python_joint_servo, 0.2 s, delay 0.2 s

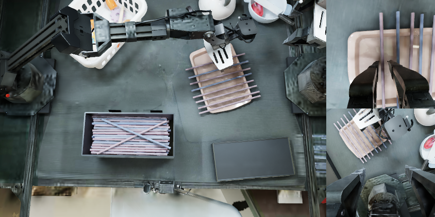R joints -20 -44 29 2 84 -3, 54 -279 278, 10 34 -94, 96 -27 0, 62. L joints 9 53 -46 -2 62 -10, 85 -169 32, 1 -35 -94, -95 -29 10, 13. Camera -250 -8 838, 21 3 -98, 1 -100 -3
right.servo_j([-0.347, -0.771, 0.500, 0.031, 1.466, -0.045])
right.gripper.move(0.062)
left.servo_j([0.153, 0.930, -0.802, -0.043, 1.080, -0.174])
left.gripper.move(0.013)

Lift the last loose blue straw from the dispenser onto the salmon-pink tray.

left.servo_j([0.153, 0.827, -0.729, -0.041, 1.113, -0.178])
left.gripper.move(0.012)
